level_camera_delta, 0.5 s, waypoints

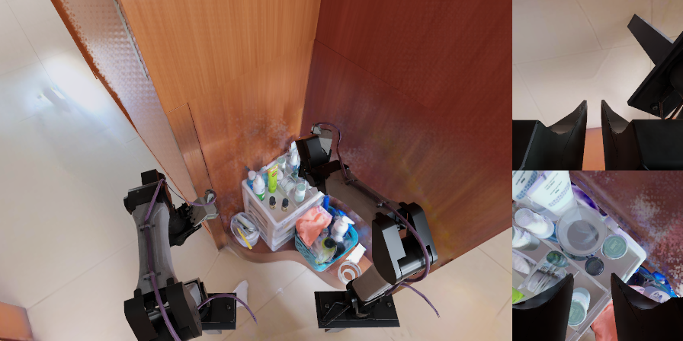R 167 789 545, 16 65 74, 98 0 -22, 37. L -232 777 301, 23 97 10, 47 -2 -88, 13. Camera 1160, -2 82 57, 100 2 0

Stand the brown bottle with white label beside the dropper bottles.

R504520509505511501499 L500500501500500500499
